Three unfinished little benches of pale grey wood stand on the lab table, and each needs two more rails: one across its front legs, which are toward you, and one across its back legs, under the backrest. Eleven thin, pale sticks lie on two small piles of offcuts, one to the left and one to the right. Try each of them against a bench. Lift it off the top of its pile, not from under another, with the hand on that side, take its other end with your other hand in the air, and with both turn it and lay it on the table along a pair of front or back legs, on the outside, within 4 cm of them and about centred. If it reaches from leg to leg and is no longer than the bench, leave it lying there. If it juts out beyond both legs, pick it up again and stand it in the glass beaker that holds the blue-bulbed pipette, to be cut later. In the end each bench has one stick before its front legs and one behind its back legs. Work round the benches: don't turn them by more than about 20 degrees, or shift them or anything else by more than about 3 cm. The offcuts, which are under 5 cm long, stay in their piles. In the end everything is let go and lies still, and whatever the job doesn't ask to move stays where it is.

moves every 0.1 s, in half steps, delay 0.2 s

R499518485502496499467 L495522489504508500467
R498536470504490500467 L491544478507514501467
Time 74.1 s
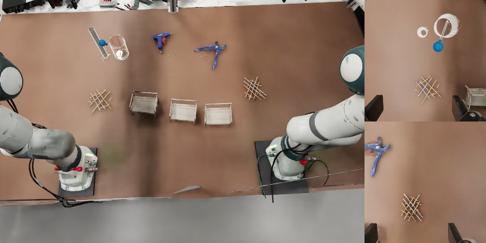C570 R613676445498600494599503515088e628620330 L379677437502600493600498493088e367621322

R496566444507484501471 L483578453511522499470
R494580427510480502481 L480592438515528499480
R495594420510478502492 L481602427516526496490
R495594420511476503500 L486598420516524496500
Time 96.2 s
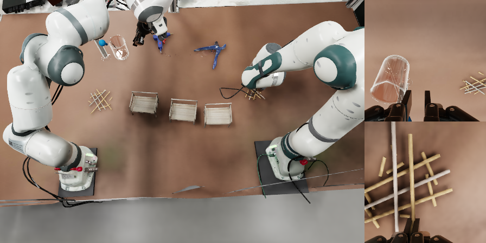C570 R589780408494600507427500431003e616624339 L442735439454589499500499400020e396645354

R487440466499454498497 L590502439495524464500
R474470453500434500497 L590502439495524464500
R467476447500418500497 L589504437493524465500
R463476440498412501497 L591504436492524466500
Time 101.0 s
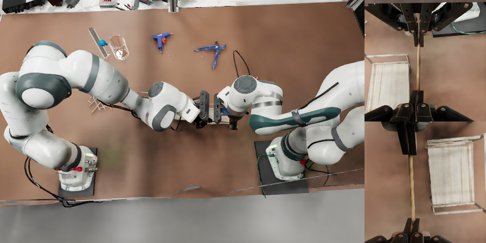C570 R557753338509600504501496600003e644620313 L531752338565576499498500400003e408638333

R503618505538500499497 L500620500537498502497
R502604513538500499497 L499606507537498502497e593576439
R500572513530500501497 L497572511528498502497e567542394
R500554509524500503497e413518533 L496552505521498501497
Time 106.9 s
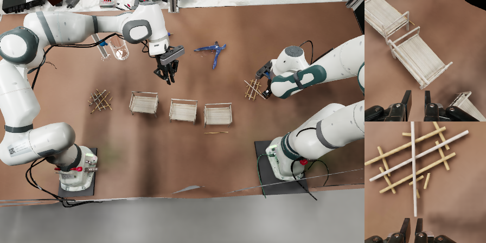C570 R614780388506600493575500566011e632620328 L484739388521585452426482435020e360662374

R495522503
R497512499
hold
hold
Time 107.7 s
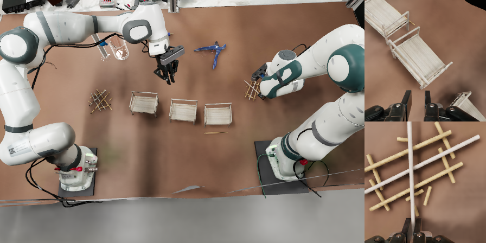C570 R613786390506600493575500566004e624621335 L484739388521585452426482435020e360662374

R498440496
R497414495
R476416488
R451436478501500497497
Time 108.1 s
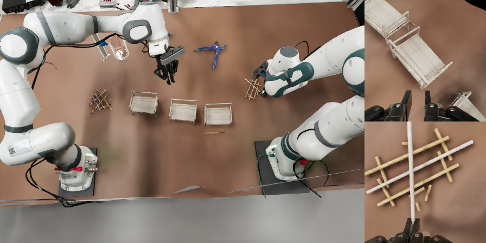C570 R612775390506600493575500566004e632620328 L484739388521585452426482435020e360662374

R406464465504500494497
R385472460504502494497
R379474456504502494497
R381470460504500494497
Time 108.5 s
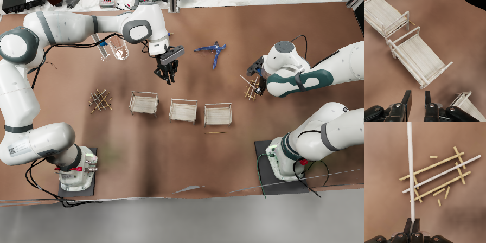C570 R595765383508600496575497566004e641619317 L484739388521585452426482435020e360662374

R384472462504500494497
R384474462502502495497
R409480472
R432484476500500496497
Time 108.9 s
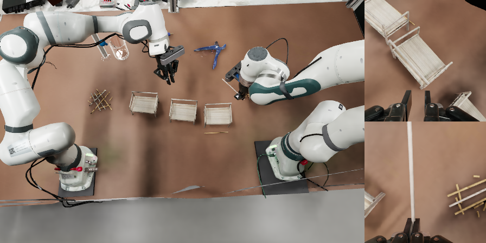C570 R570760375511599499574492566004e635618317 L484739388521585452426482435020e360662374

R445486481503500496497
R437484478
R413480470503502496497
R398476467502502495497
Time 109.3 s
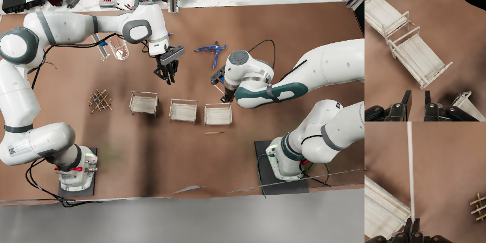C570 R556756370513599501574490567004e626618319 L484739388521585452426482435020e360662374

R382472462503500492497
R382472462504502494497
R383472465504502494497
R384472462504500494497
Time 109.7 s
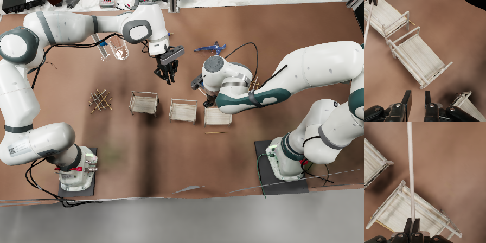C570 R532751362516599503574486566004e614620321 L484739388521585452426482435020e360662374

R407478471504500494497
R432482481
R475490495
R496494500
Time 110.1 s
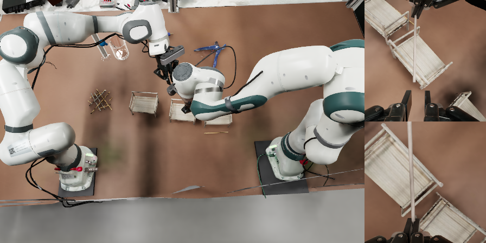C570 R512747356519598505573482566004e602623322 L484739388521585452426482435020e360662374

R504498500
hold
R501496502
hold
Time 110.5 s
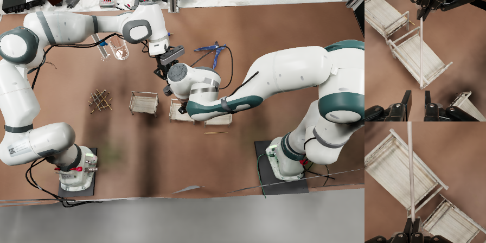C570 R511747356519598505573482566004e600624322 L484739388521585452426482435020e360662374

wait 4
L510510484
L519520468
L524528463
L518528473
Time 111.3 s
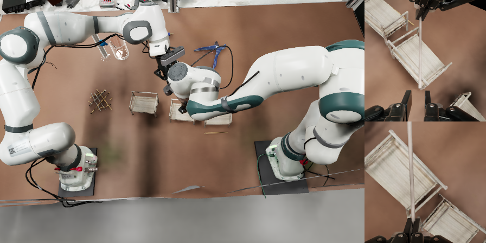C570 R511747356519598505573482566004e600624322 L486741384521585452426481435020e361662374

L507518487499498498493
L503510492499498498493
L501504497500500500495
hold
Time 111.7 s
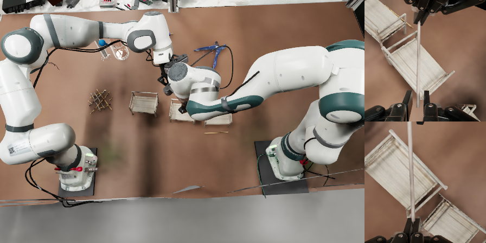C570 R511747356519598505573482566004e600624322 L488745381521585452426481435013e363663375

L502500499500500500487
L502498499500498500487
R504502487501488497497 L492500475501486497490
R507502474503474496497 L484502452501472497500
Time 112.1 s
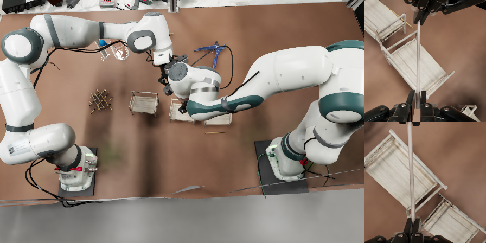C570 R512747356520598506572482567004e601624321 L488746380522585452428481434004e359661373

R506502454504456498497 L472502409504454495500
R507504447504444500497 L466500389507442496500
R506506441504438500497 L470504374509438495496
R503508445506438499497 L472506375509438495496
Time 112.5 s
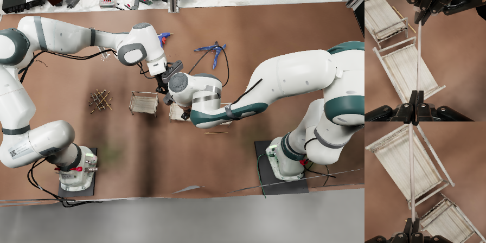C570 R513747348519597514549478584004e603623319 L484746365536585462450483415004e353653366

R500532460508450498497 L481530402512450496496
R498554470511462499497 L485552422514460497496
R498596487514480497497 L492592462517478498496
R501620497519494497497 L497618486521490498496
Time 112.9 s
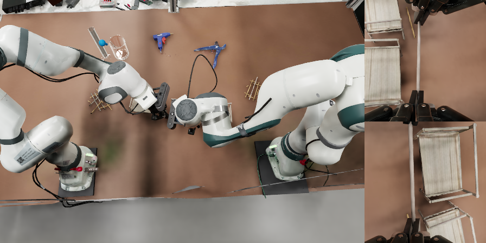C570 R513753338513596526514472595004e603623316 L480752343548586484485490402004e356634348

R505624513516498496497 L503628510517498498496e689514480
R506612520512500496497 L504634521518498495496e681546507
R508578525507500496496 L504624534520500494496e664558518
R506562521 L503622537521500496495e648566526
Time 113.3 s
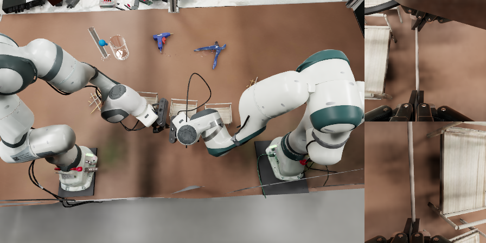C570 R513775339513592537511462592004e589629317 L480768340549587491489496401005e381630341

R504534516502500499496 L499600534519500497495e616558522
R495516512 L490576530514500502495e578546516
R494502505 L492538511
R497502504 L496506505
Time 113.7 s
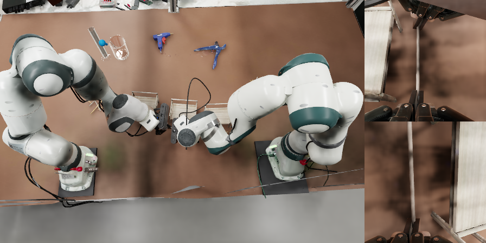C570 R514785342514591538510460591004e582634319 L481785345551586499489505401004e397637344

R496504505 L494506505
R496508502 L496510500
R496506502 L496510502
R498504501 L496506500
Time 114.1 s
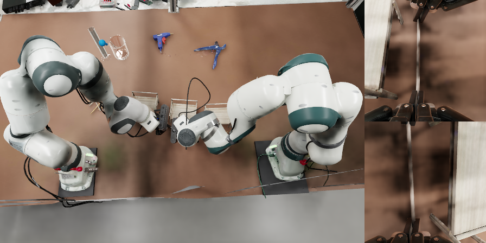C570 R514785342514591539510460591004e582634319 L481785346551586499489505401004e400640345

L497504499
L497504499
L497504499
L497504499
L497504499
L497504499
L497504499
L497504499
L497504499
L497504499
L497504499
L497500499
R498498501 L497498499
R498498501503500501514 L497496499498500501514
R500498500503500501508 L499496498498500501512
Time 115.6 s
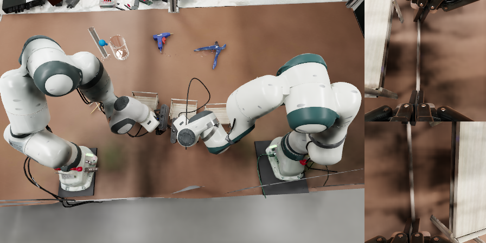C570 R514786343514591538510460591004e581634319 L481786346551586499489505401004e400640346

R502486495500500500506 L501498497500500500511
R505476488 L501498497
R505444479496500500500
R507424474493500499500
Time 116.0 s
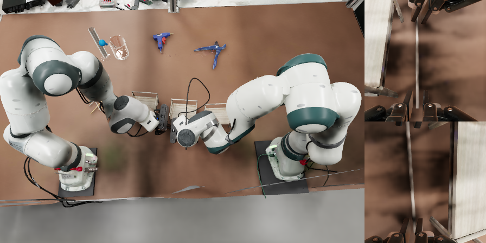C570 R513783342513591539510460591012e584632318 L480786346550586499489505401016e400640346

R520404481488500499500
R529396487484500499500
R535398493482500500500
R535402493482500500500
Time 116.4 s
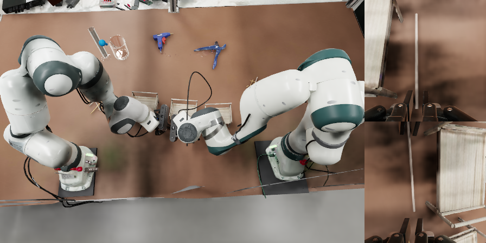C570 R516762339512595530511469594012e600624316 L480786346550586499489505401016e400640346

R529430494487500500500
R522450495489500501500
R513482495
R507496496
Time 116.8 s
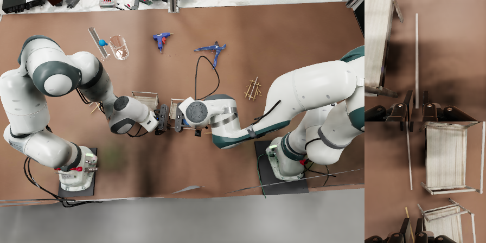C570 R520748338511597522511477597012e612620315 L480785346550586499489505401016e400640345

R505504497
hold
hold
hold
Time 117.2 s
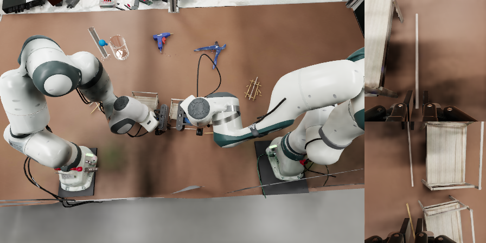C570 R521748338511597521511478597012e615619315 L480785346550586499489505401016e400640345

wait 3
R507500510500506500500 L504502503500496500500
R514502520499512503500 L505502504500492500500
R533506544498524505500 L506502504
R543508559498534510500
R555510577497542513500 L500502504500500500484
R560510582498548514500 L501502502500500500484
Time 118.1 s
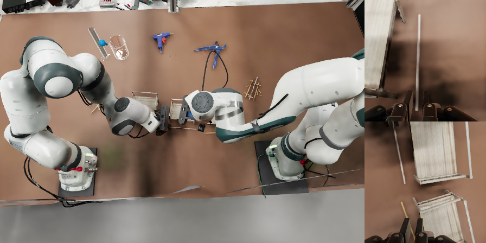C570 R527749346511598518529479593012e619619315 L481786346550586501492505400016e401640344

R566512585500550513500 L501492502500502500487
R565516584503552514500 L501482502
R569522577505556515500 L498474501
R573526573505556515500 L496472497
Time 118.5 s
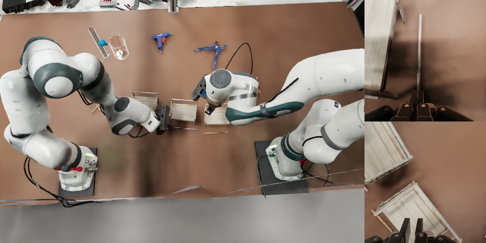C570 R542752366507599514569485571012e626618316 L481783347550586501492506400003e400638343

R569530557506552512500 L498472496
R563530549508548512500 L500472500
R568538542513554512500 L498472501
R580546542514562511500 L498472496
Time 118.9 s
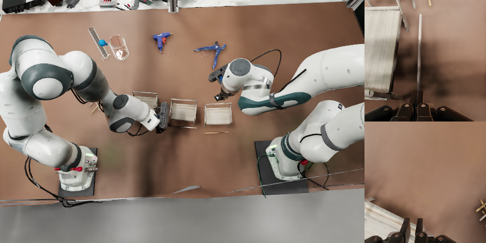C570 R555757377504599516590490541012e629618316 L481778346550586501492506401003e396634340

R588554536516564510500 L498460496
R583560530518566509500 L497450499
R580562520517562507500 L493422508499498503497
R581562517518564504500 L489404510
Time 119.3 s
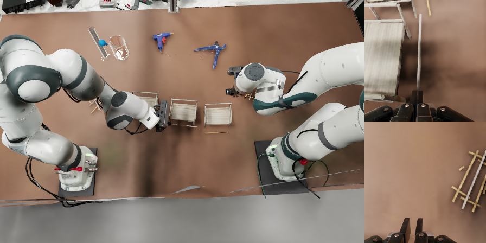C570 R574769384507597525599496488012e626618320 L482769346551586501492505400003e387629336

R567552513514552502500 L476386537501498511497e335476490
R555542510513544503500e475510548 L462368562502496517497e297494507
R527522509507522501500 L445360604505492527497e283510514
R503504505 L428348649508488534497e283520510
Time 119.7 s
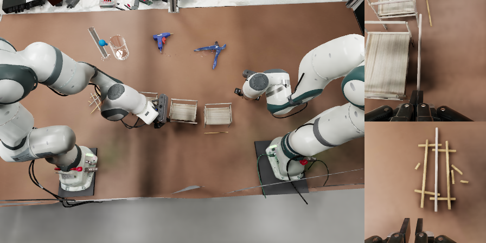C570 R586778386514595529590500457012e622619325 L480760346548588498492502400003e372626334

R494498501 L408348686511486539497e311522500
L397360698513484543497e359520491
L398388678507486541497e423512490
L417424637501490538497e487502497
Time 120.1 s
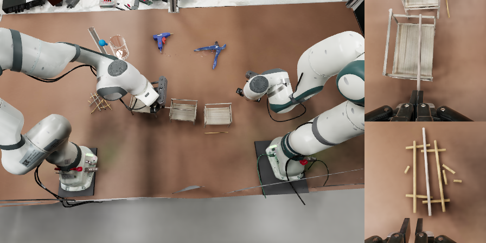C570 R587778386515594530589500455012e621620328 L466739376526597504499504400003e352628337

L444454602498492530497
L453462598497492529497
L444458607497492529497
L441456609495494530497
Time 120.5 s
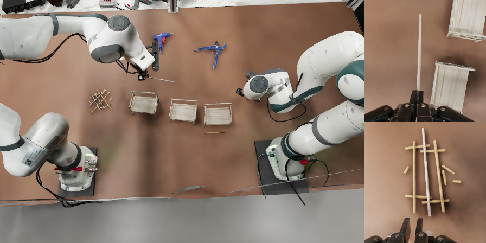C570 R587778386515594530589500455012e621620328 L453729397505600504505504400003e350628337

L438462603495492534497
L436464600494490537497
L429466599492490538497
L423472600490490539497
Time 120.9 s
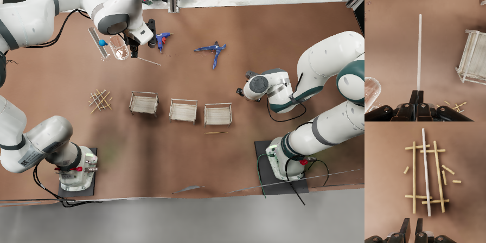C570 R587778386515594530589500455012e621620328 L439720419480598501511503401003e363630342

L416476599490488541497
L415470593491488545497
L415468588490488546497
L413472589486488548497
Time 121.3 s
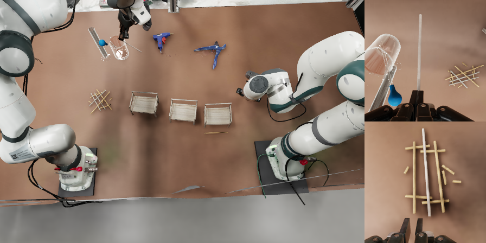C570 R587778386515594530589500455012e621620328 L420715438451587492519502402003e374643358

L425488578487488540497
L440496567489490535497
L467528541492494520497
L489558523496496509497
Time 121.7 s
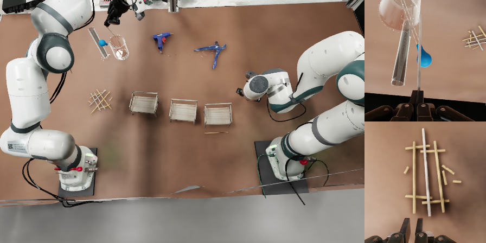C570 R587778386515594530589500455012e621620328 L404712454428567481526501403003e390662370

L498576510
L502574508e488508508
L508574503
L508576503
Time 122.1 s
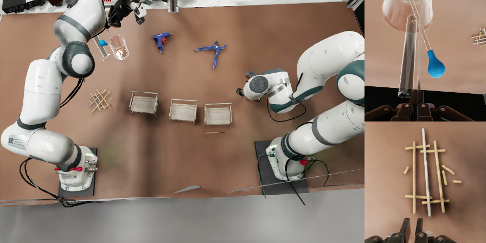C570 R587778386515594530589500455012e621620328 L403728457426564478528500404003e397675373

L508576503
L506574504e496520509
L504554503e496512505
L503536501e497506504
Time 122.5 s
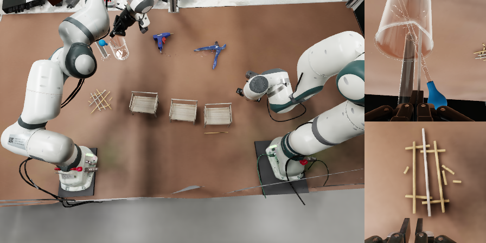C570 R587778386515594530589500455012e621620328 L404742457426563478528500404003e396678374

L503514501
L501506502
hold
Le496496500
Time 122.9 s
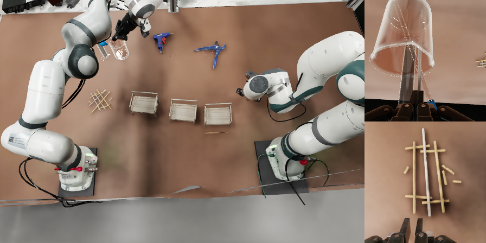C570 R587778386515594530589500455012e621620328 L405746457426564478528500404003e397680375

Le494496501
Le494496501
Le494494501
Le494492501
Le494492501
Le494492501
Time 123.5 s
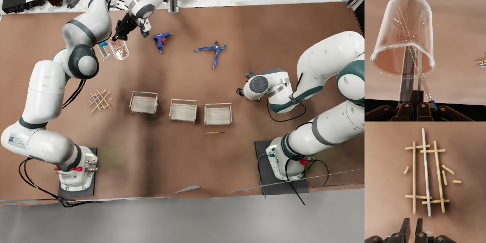C570 R587778386515594530589500455012e621620329 L405746457426564478528500404003e397681375

Le494492501
R506514517 L500500500502500499517e494492501
R513526534500498500500 L500500500501500497517e494492501
R514536536 L507486501499500498515
R509534527 L514472502500500500506
R504520512 L538448501502504499500
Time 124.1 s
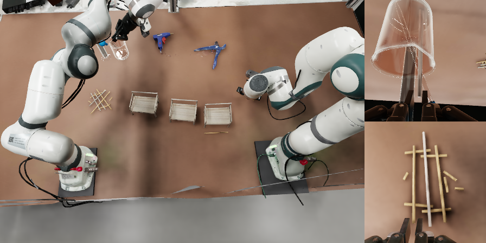C570 R589783392515594530590500456012e619622335 L405746458427565479528500404020e398681374

R501512506 L555436501502508495500
L562454493503512487500
L549484482502514486500e470430493
L563502466504522478500
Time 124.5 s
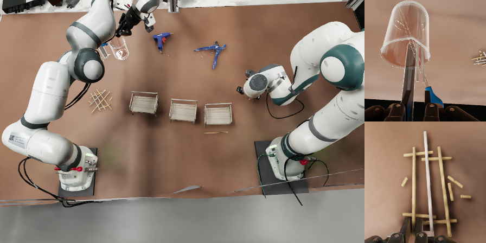C570 R590786393515594530590500456012e617624341 L416734458429568484522500402020e400677372

R500498500500500500489 L586500454504532469500
R500498500500498500489 L610496442506538463500
R500488500500498500492 L610506437502538463500
R500478500 L605512442498536461500
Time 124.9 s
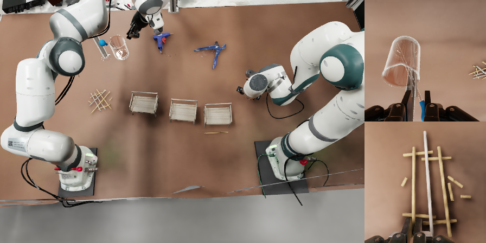C570 R590786393515594530590500456003e617623340 L435734449443582500500500400020e391660368

R501448497 L604508445493536461500
R500428496 L608506443492538462500
R483418493501490497497 L610508442488538463500e482480487
R466426486499480498497 L610512442486538464500e488490495
